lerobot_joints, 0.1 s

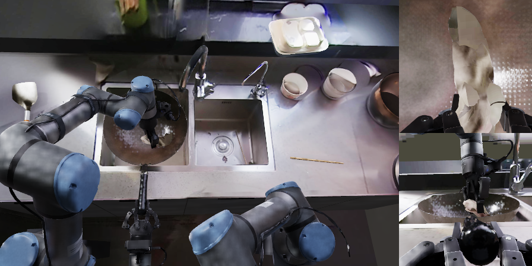R joints 24 -138 -93 -130 24 180, 158 117 259, 100 0 0, 0 -100 0, 36. L joints -112 -121 -101 -66 80 42, 417 94 202, -36 -5 -93, -83 -44 34, 41. Camera 0 0 1396, 36 -9 -93, -4 -100 8
{"right_j1.pos": 24.3, "right_j2.pos": -138.2, "right_j3.pos": -92.7, "right_j4.pos": -129.9, "right_j5.pos": 24.2, "right_j6.pos": 179.7, "right_grip.pos": 42, "left_j1.pos": -111.7, "left_j2.pos": -120.9, "left_j3.pos": -101.4, "left_j4.pos": -66.2, "left_j5.pos": 80.0, "left_j6.pos": 42.3, "left_grip.pos": 47}

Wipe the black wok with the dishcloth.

{"right_j1.pos": 24.3, "right_j2.pos": -138.2, "right_j3.pos": -92.7, "right_j4.pos": -129.9, "right_j5.pos": 24.2, "right_j6.pos": 179.7, "right_grip.pos": 0, "left_j1.pos": -111.9, "left_j2.pos": -121.4, "left_j3.pos": -99.9, "left_j4.pos": -71.2, "left_j5.pos": 80.3, "left_j6.pos": 45.0, "left_grip.pos": 2}
